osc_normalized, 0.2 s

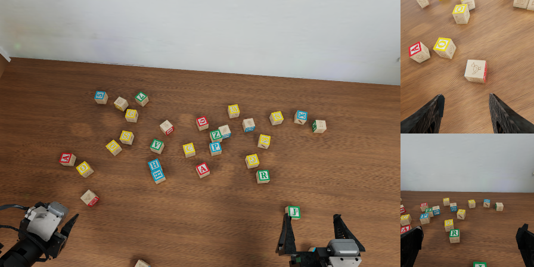R 243 -230 194, 99 9 -7, 9 -100 -4, 104. L 216 344 73, 77 -15 -62, -36 -90 -23, 52. Camera 152 -12 747, 43 5 -90, 10 -99 -1

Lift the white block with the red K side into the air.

[0.000, 0.000, 0.000, 0.000, 0.000, 0.000, -0.99, 0.048, -0.011, -0.051, -0.071, 0.058, -0.063, 0.02]
